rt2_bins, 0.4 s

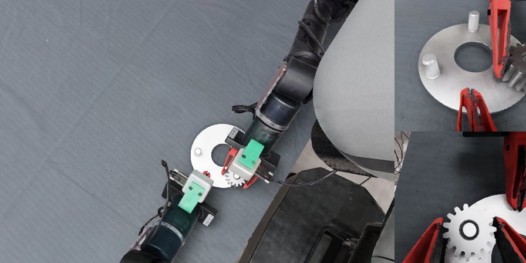R 183 27 26, 2 73 -68, 100 0 2, 42. L 235 66 17, 1 -87 -50, -100 0 -2, 0. Camera 200 150 708, 14 -22 -96, -84 -54 0

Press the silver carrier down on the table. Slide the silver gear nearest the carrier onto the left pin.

0 128 128 126 126 128 128 110 128 128 128 128 129 128 255
